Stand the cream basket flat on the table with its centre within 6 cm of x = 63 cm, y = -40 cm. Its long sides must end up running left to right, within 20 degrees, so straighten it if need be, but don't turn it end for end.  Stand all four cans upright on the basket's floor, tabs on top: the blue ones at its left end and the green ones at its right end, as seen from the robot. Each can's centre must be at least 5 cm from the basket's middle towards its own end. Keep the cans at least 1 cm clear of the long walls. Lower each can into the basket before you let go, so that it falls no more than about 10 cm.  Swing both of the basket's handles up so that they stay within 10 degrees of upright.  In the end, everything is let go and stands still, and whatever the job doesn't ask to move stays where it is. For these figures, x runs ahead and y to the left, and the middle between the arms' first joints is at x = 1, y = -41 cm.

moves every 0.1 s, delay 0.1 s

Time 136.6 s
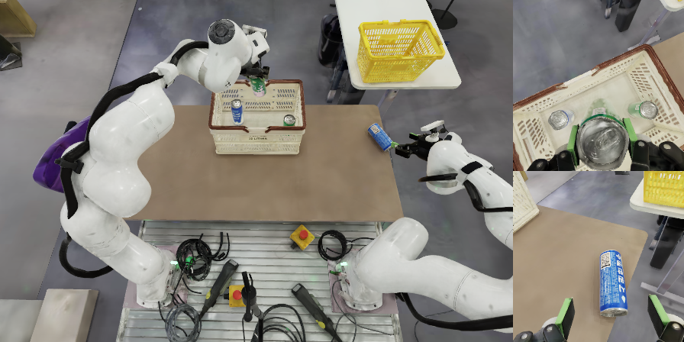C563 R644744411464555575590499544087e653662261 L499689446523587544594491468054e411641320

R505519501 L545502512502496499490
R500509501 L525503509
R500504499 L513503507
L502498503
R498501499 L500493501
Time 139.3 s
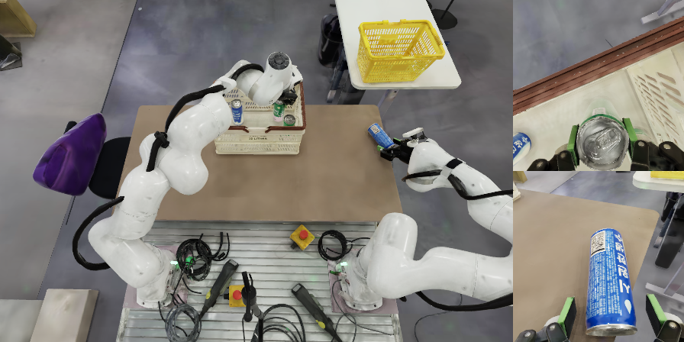C563 R639768422463554575590500544078e671680279 L521741455508595529596501473054e436672345

R501499500500500500460 L500513500
R500499500500500500460 L501509500
R500499500500500500460 L501505500
R500499500500500500460 L500502500500500500516
R500499501500500500460 L500501500500499501516
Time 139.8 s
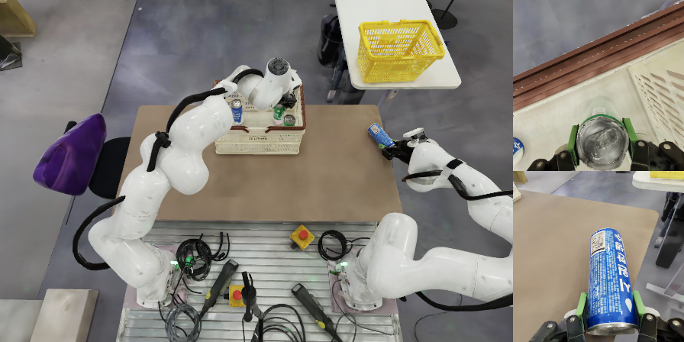C563 R639767422462554575590500544053e671680279 L521746455508595529596501473054e436672346

L500501500500499500516
L500502499500500500511
L499503500
hold
hold
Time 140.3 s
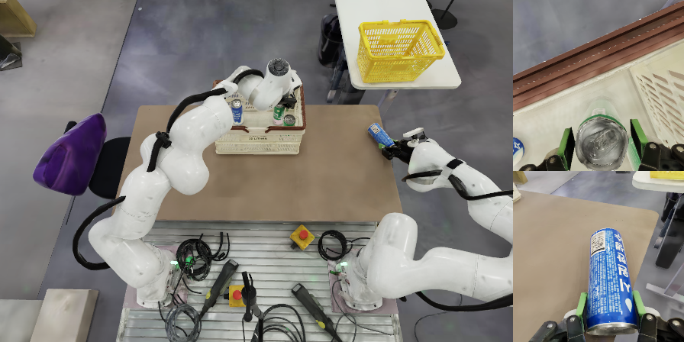C563 R639767422462554575590500544053e671680279 L521746456507595530596501473070e437672346

hold
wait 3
R500496499 L500497499
R500493499 L500494500
R499480499 L497481500
R498471499 L496471500499499500500
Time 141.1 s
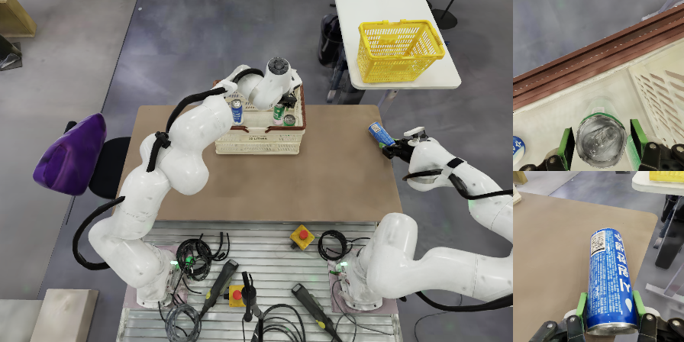C563 R639765422462554575590500544053e669677278 L521744455508595530596501473070e436671345

R494454498 L485455499499497498500
R491444498 L475447499499496497500
R483436497 L458448498497495497500
R478436497498500501490 L450455496495495499500
R468439498494502504490 L444467497493495501500
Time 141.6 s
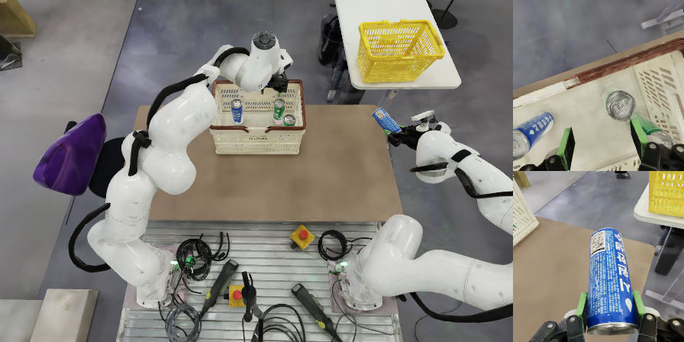C563 R634738423462554575589501545053e657661272 L508720454509596527598496480070e428661341

R463442499489503506490 L441472497492496502500
R455450499485504507490 L438477496490496503488
R453454500482506509490 L436480496489495504488
R449461499481507510490 L436485496490495504481
R446465500481507509490 L436487498492495503491
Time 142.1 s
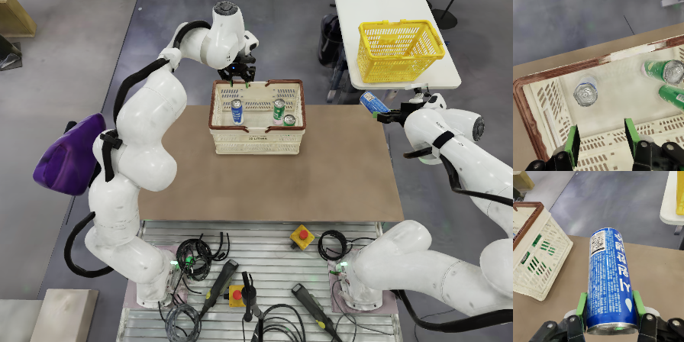C563 R610712422459566563591523535053e630642269 L475706452503599511599498489057e417652338

R442472501482507508490 L434490497493495502488
R440475502481508507490 L434491496494495501500
R438480502481508507490 L444494497496496501500
R438482503481509507490 L453495497497497501500
R438485504481509506490 L471497498
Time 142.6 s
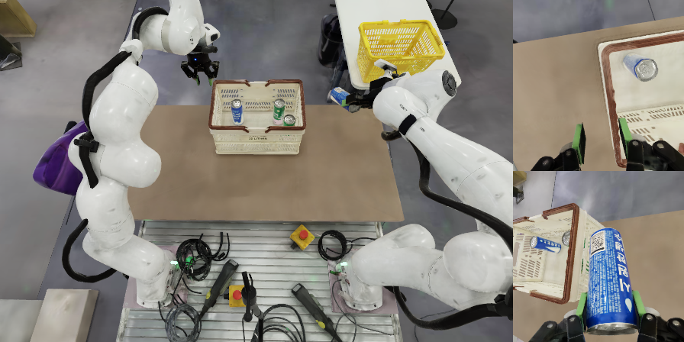C563 R576700421455579542589545511053e613635275 L443701449499600500600501498045e408648335

R437485504481509506490 L481498499
R436484505481509505490 L493500500
R436483504481509505490 L498500500
R436483504481509504490
R436484505481509504490
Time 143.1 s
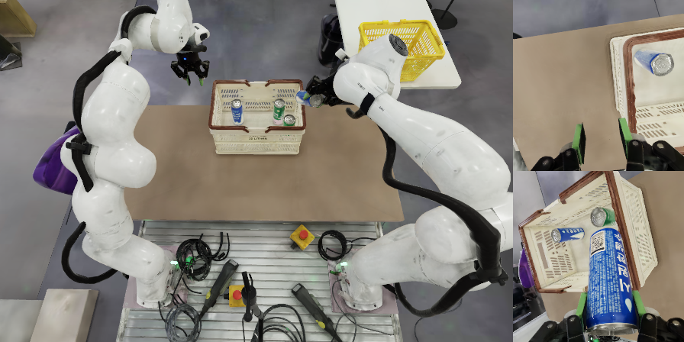C563 R541694420453586519583551478053e601633291 L436700449499600499600501499045e406647334

R436485506480510503490
R436485506480510502490
R436486506481509501490
R435487505481509501490
R435491506481509500490
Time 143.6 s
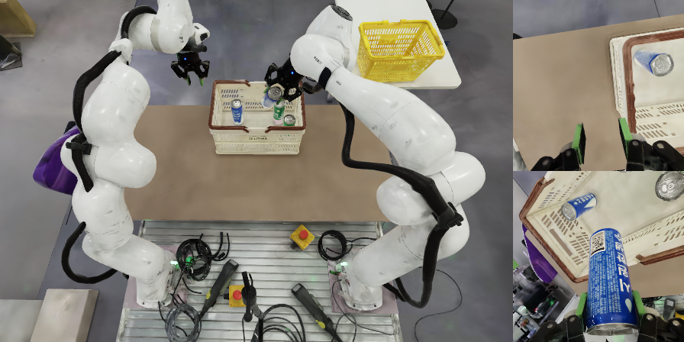C563 R505689419451587495575539447053e587637312 L436700449499600499600501499045e406647334

R435494507482509500490
R446503507489506500490
R458509506494503500490
R479510504498502499490
R490508504
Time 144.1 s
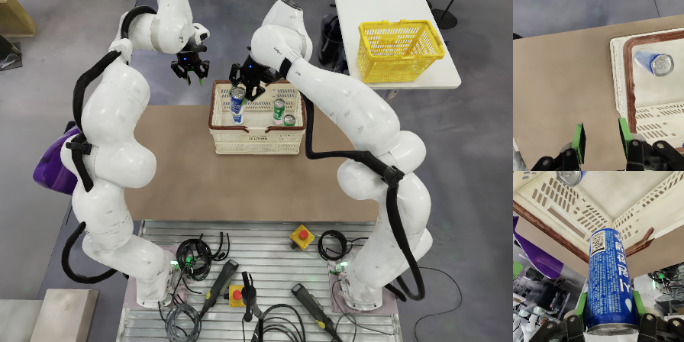C563 R476692419450584480569524432053e572649331 L436700449499600499600501499045e406647334

R501503504
R502499503
R503497503
R503497503
R503498502
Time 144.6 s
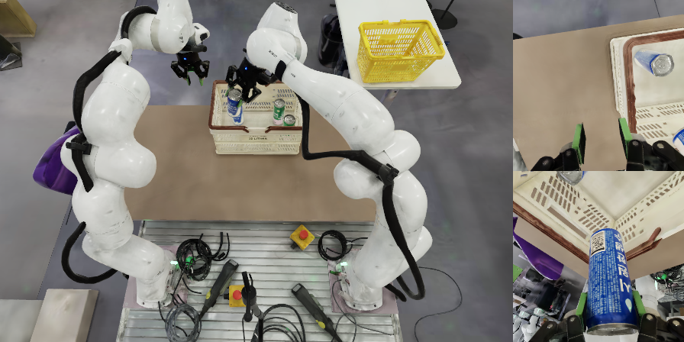C563 R474694420450585480569524431053e570650332 L436700449499600499600501499045e406647334

R502499501
hold
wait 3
R499507501498500500490
R498515502497500499490
R495532505493500497490
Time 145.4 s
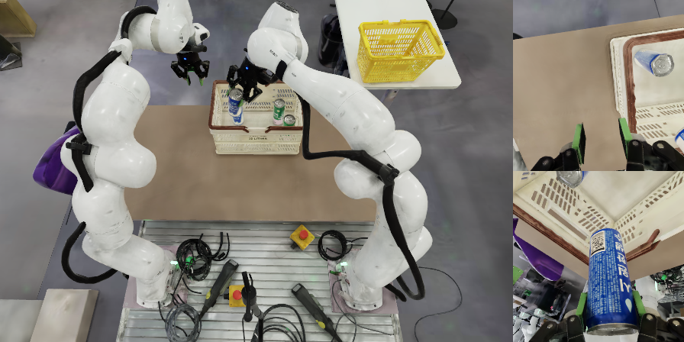C563 R475695420451585479569523431053e570651334 L436700449499600499600501499045e406647334

R492542508491500495490
R492548510489500494490
R493548510490500494490
R495547507492500495490
R496548506494500497490
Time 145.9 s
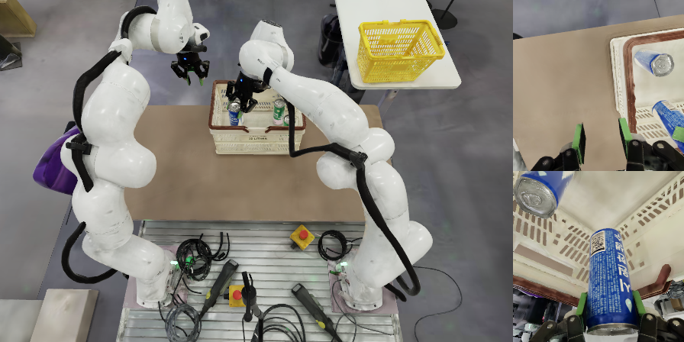C563 R472719424459585466570505429053e563665345 L436700449499600499600501499045e406647334

R497547503497500498490
R499544502
R499534499
R499525498
R500515499
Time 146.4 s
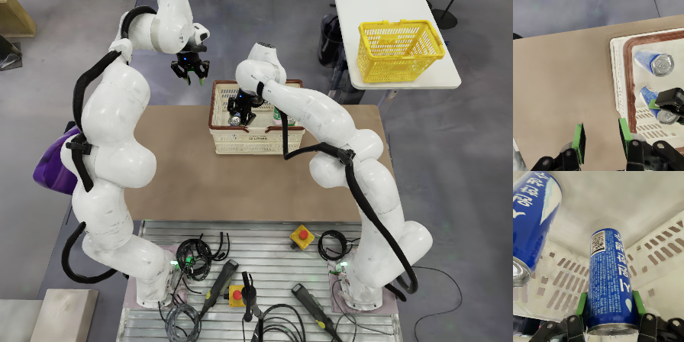C563 R471741425462585463570500428053e560673349 L436700449499600499600501499045e406647334

R500511500
R499508500
R498505500
R498501499499500501517
R499500500499500501517
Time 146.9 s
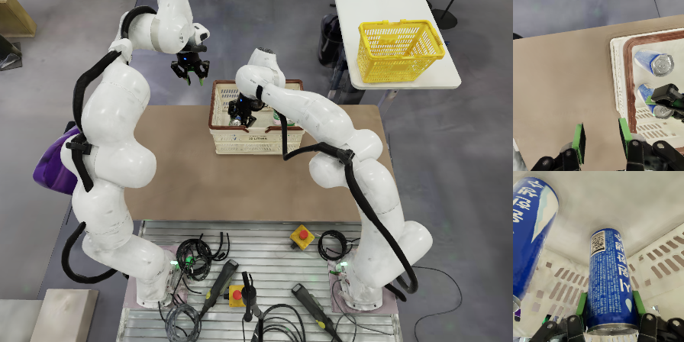C563 R471746425462585463570501428053e560673349 L436700449499600499600501499045e406647334

R500500500499500500517
R500501499499500500510
hold
hold
hold
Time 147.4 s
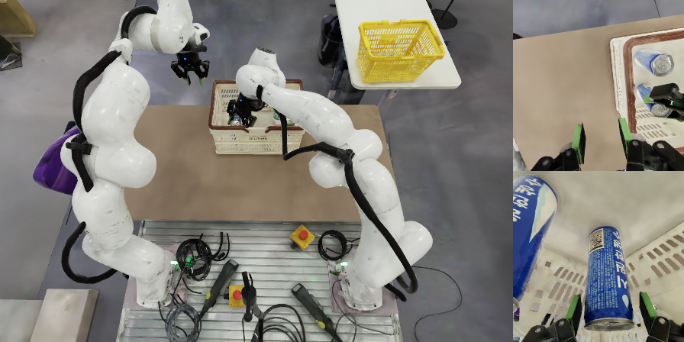C563 R471746425461584462570500428070e560673349 L436700449499600499600501499045e406647334

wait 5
R500496500 L502500499
R501493500 L505500497
R504481501502498499500 L513500492
R508472501503496499500 L520500488
R522458502508491497500 L525500485
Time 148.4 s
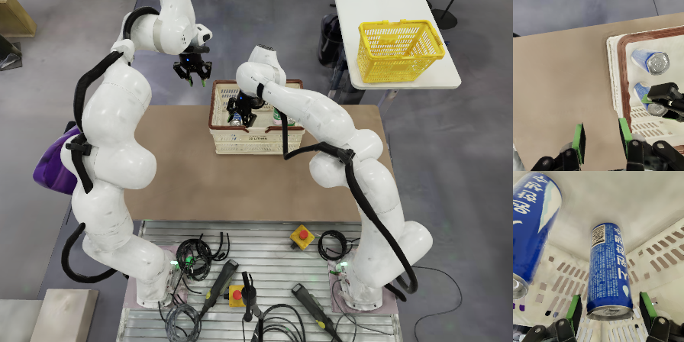C563 R471741425462585463571502429070e561672349 L440700447499600499600501499045e406646333

R535454504512487496500 L526500484
R548454507514484495500 L519500488
R554460507514483495500 L513500492
R560470509513482494492 L504500497
R561473508513482494492
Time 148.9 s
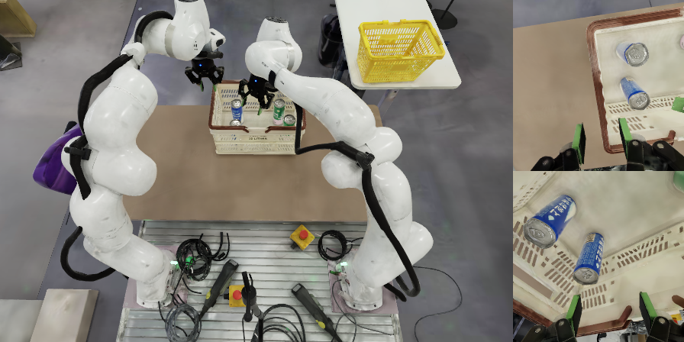C563 R492718430475594476587511452069e567660342 L450700441499600499600501499045e408645329

R562475508512482493484
R563477509512482493490
R564480509511482492486
R564482509511482491493
R555486508508486493495
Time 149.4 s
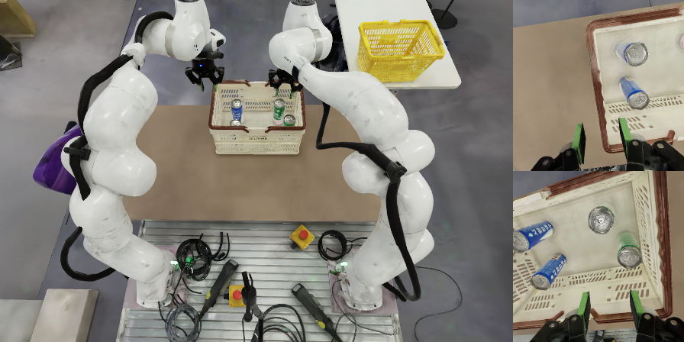C563 R525705437493599492599506486048e577648333 L450700441499600499600501499045e408644329

R546489507506490495500
R531494505503495497500
R520496502
R507498499
R504500499
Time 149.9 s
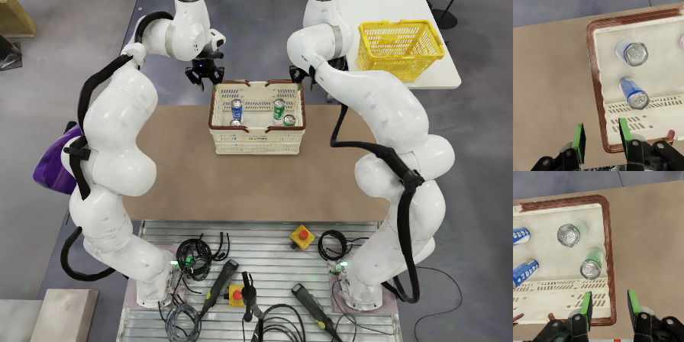C563 R542700440499600499600501498045e582643328 L450700441499600499600501499045e408644329

R501500498
R501500498
R502500499
R502500499
R502500499
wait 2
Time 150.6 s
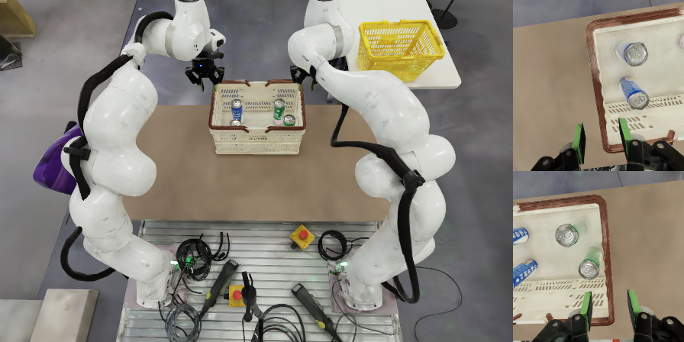C563 R542700440499600499600501498045e582643327 L450700441499600499600501499045e408645330

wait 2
R499506495500499499500 L501508504500500502500
R498512491500499497500 L502517508500500504500
R497525481500500492500 L504534515500500510500
R497533475500501487500 L504543519501501516500
R496535477500500489500 L503538514501501512500
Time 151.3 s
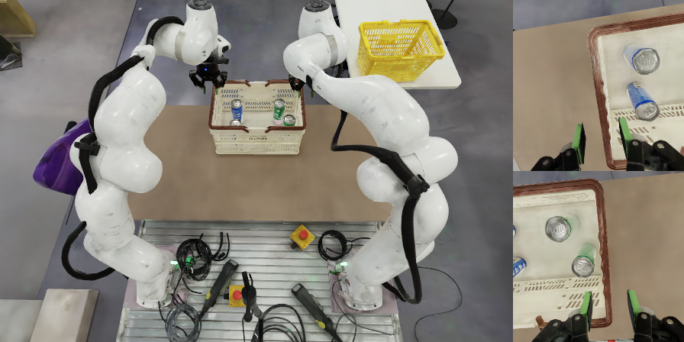C563 R542707434508600498600492499045e582642324 L450710445489599499599511498045e411647333

R498531484501500493500 L501528507501500504500
R503523493 L494517502500500499490
R503519497 L496518499500500499490
R500516500500500500489 L505518499500500500486
R500517501500500500489 L507514499500500500494
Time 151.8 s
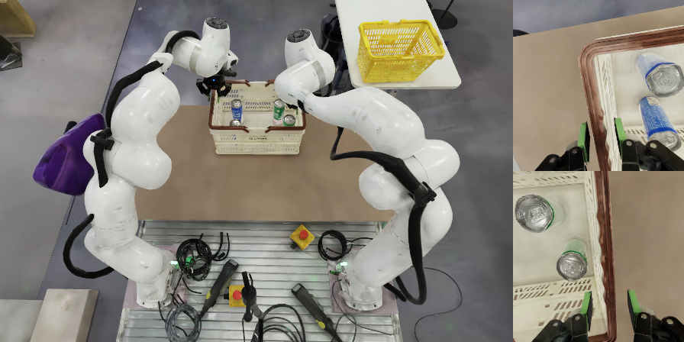C563 R542721428517598498598483499044e582640321 L450724447482598500598518498034e414651337

R495515502500500500487 L507507500500500500495
R492511502501501501495 L509505499
R492505501 L509505499
R492503501 L508504499
R492503501 L508504499
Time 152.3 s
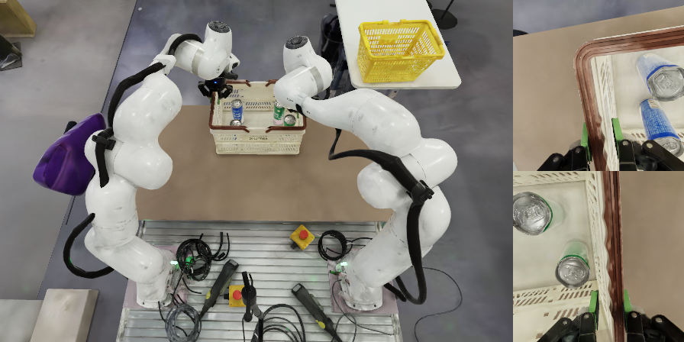C563 R542726428518598498598482499029e581641322 L451726448481598500598519498029e415652338

R492503501 L508504499
R492503501 L508504499
R492503501 L508504499
R492503501 L508504499
R492503501 L508504499
R492503501 L508504499
R492503501 L508504499
R492500501 L509501499
R491496501 L509498499
R488487501 L512488499
R486478501 L515479499
R482470501500500507500 L519471498499500493500
R480468501500500512500 L520469498499500488500
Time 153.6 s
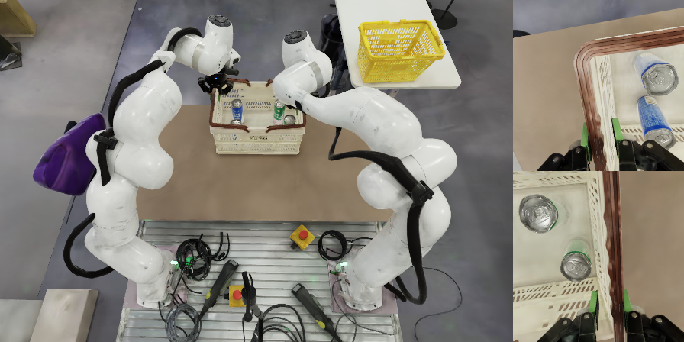C563 R540719428517599499599483499029e581640321 L452719448482598500598518499029e415652338

R477467501501500518500 L524469498499501482500
R475469501501500520500 L525469497499501480500
R472472501501499522500 L528473496498501478500
R470475501500499522500 L529475497498501478500
R466478501501500522500 L532478497499501479500
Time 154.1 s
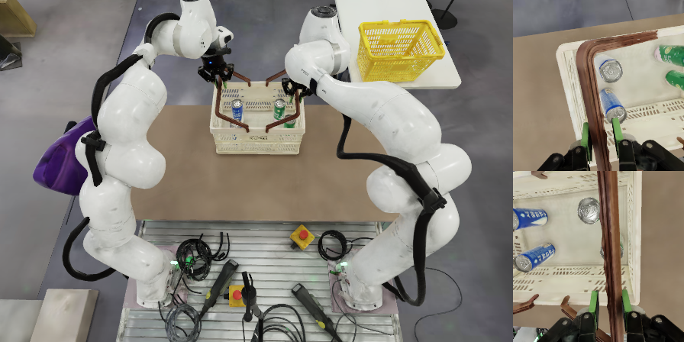C563 R530702429485599499599515499029e585638317 L463702447514599499599486498028e411649336

R467479502501500521500 L532479498499500479500
R467482502501500520500 L533483497499500480500
R467485501500500520500 L533485498499501480500
R468489501500500516500 L532489497499501484500
R471492501501500513500 L528492498499500487500
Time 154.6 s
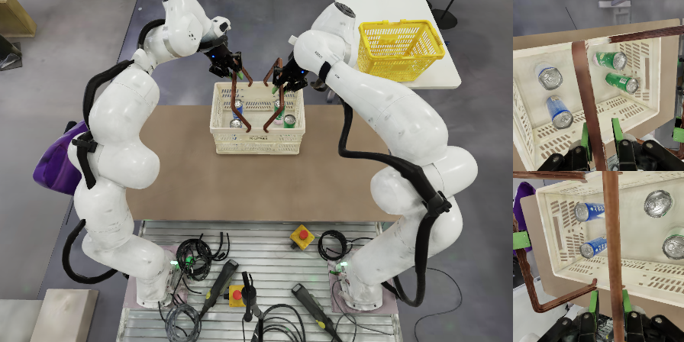C563 R513693429451587499587549499029e587638316 L480692447548588499588452498028e408648335

R473495502501500508500 L525496498500500492500
R477498502500500506500 L523498499500500494500
R482500503500500503500 L517500499
R485499503 L514500500
R490499502 L509500500
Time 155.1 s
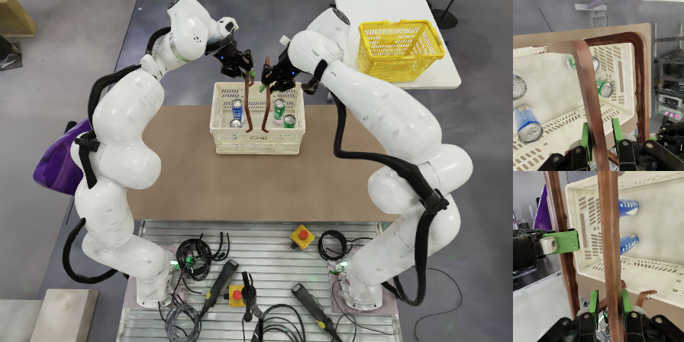C563 R501691429441581499581559499029e585638317 L491691447558582498582442499028e409648335

R494499502 L506500501
R498500502 L502501501
R498500502
R499500501
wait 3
R501499501 L499499500
R503499501 L497499500
R507494500 L493494500
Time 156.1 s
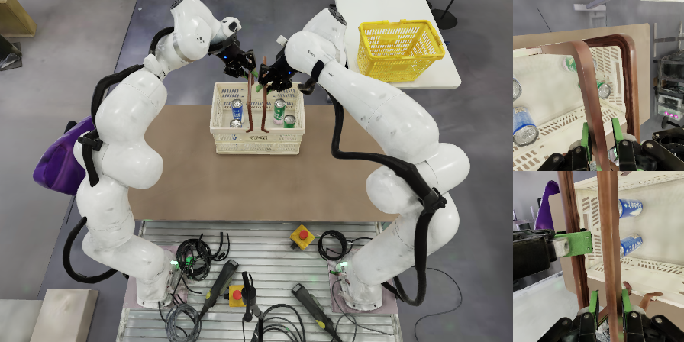C563 R499691429441581499581559499029e585638317 L493691447558582499581442499028e410649336

R511490499 L489490500
R519478497500500500508 L480478499500501500508
R526471497500500500508 L474471498500501500508
R537474489499500500540 L462474492500500500540
R544483483499500500540 L455483487499500499540
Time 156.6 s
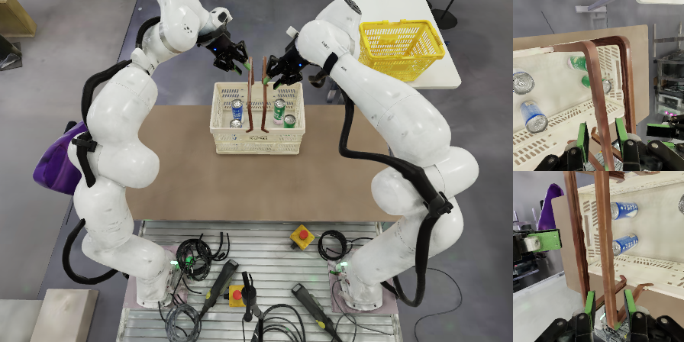C563 R509682429441581500581559499039e588637314 L483681447557582499582443499038e407647335

R542495481500499500540 L457494484499501499540
R534499481500499501537 L464499484500501499538
R520502487500500501528 L479502489500501500529
R513501492500500501518 L487501492500500499520
R505500497500500500509 L495500497500500499511
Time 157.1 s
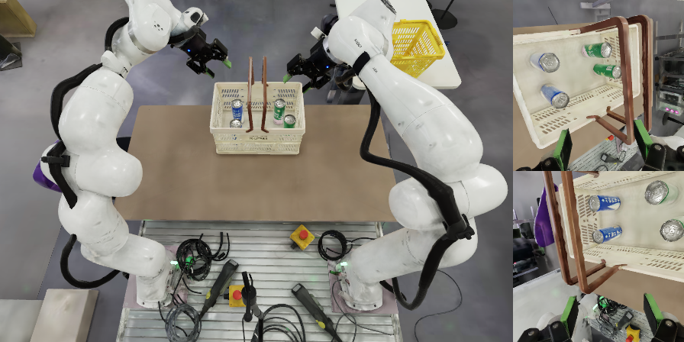C563 R526679422441581500581559499083e594634305 L466678440558582498582442499081e400641325

R501500499 L499501497
L500500499
hold
hold
hold
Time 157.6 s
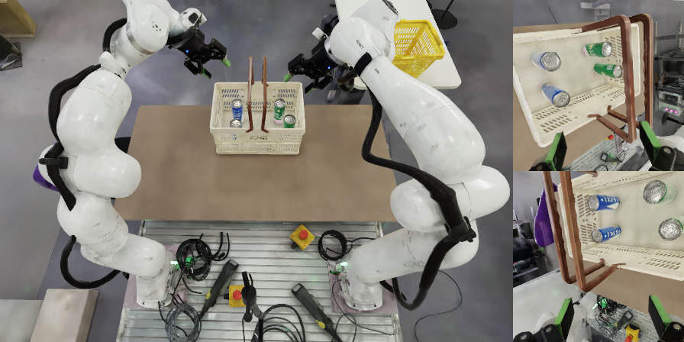C563 R527679421441581500581559499088e595634304 L465679440558581498581442499087e400641325

hold
hold
hold
hold
hold
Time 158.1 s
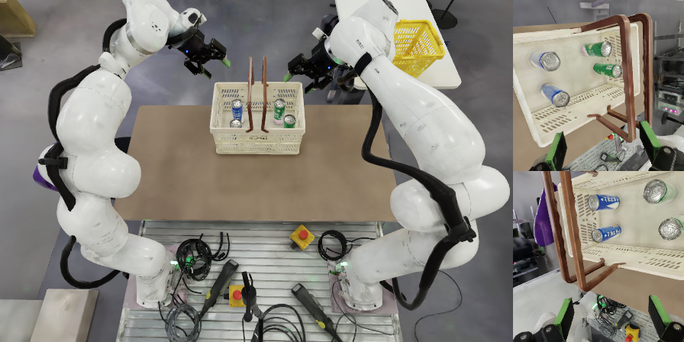C563 R527679421441581500581559499088e595634304 L465678440558581498581442499087e400641324

hold
hold
hold
hold
hold
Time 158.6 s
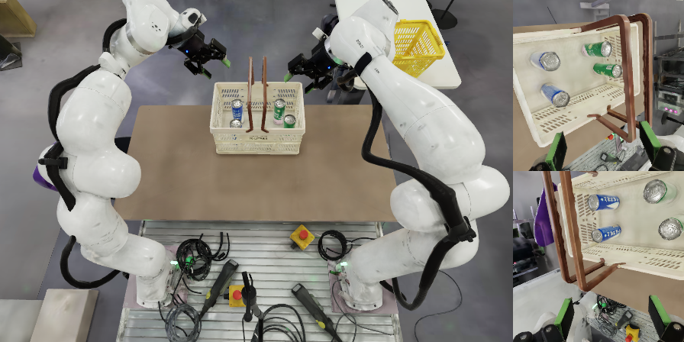C563 R527679421441581500581559499088e595634304 L465678440558581498581442499087e400641324

done
